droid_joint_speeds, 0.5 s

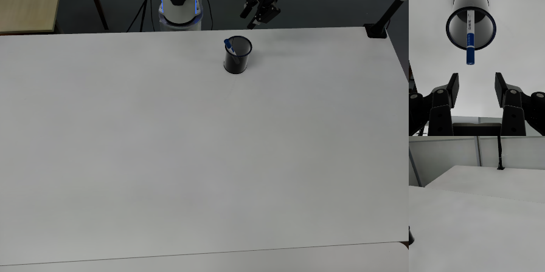R joints -24 -32 63 -127 -3 107 -76, 377 244 212, 22 -46 -86, 93 37 3, 47. Camera 1064 118 858, -42 1 -91, -3 100 2

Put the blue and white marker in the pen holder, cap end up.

[0.01, 0.00, 0.00, -0.01, 0.00, 0.01, 0.01, 0.47]
